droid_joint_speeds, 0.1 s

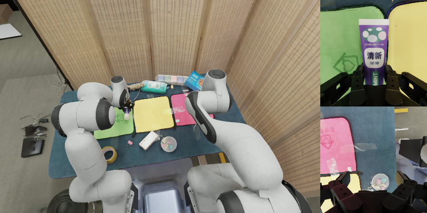R joints 0 -40 -1 -153 0 113 45, 332 -253 306, -1 1 -100, -100 1 1, 85. L joints 5 21 -9 -127 6 147 -54, 548 209 73, -1 0 -100, 2 -100 0, 32. Camera -138 -8 1153, 54 -2 -84, -6 -100 -2

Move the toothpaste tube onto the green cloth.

[0.00, 0.00, 0.00, 0.00, 0.00, 0.00, 0.00, 0.00, 0.10, 0.01, 0.06, -0.01, -0.02, 0.03, 0.17, 1.00]
